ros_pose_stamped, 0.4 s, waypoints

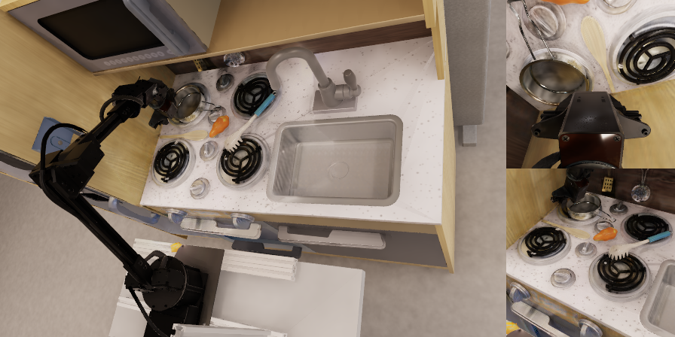R 384 135 145, 16 43 -89, -93 37 1, 31. Camera -8 -500 767, 32 48 -81, 17 -87 -46
pose: {position: {x: 0.3836, y: 0.1350, z: 0.1454}, orientation: {x: -0.546, y: 0.803, z: 0.137, w: 0.193}}
gripper: {position: 0.0307}

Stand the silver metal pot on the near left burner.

pose: {position: {x: 0.3866, y: 0.1350, z: 0.1067}, orientation: {x: -0.540, y: 0.807, z: 0.137, w: 0.194}}
gripper: {position: 0.0318}
